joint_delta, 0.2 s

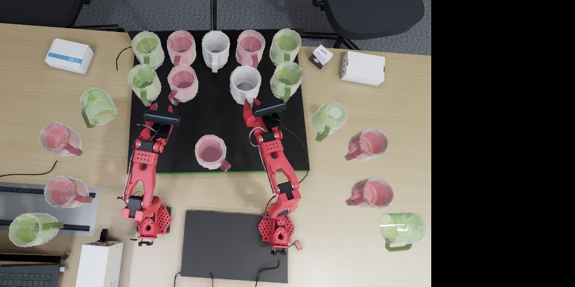R joints -18 14 -7 20 -89, 342 -89 147, 84 27 -46, -30 95 0, 12. L joints 7 -16 10 38 92, 290 162 182, 84 -9 -53, -12 -99 -1, 35. Camera 2 0 919, 25 1 -97, 6 -100 0

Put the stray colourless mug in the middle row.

R454589378537498488 L496498500499497501
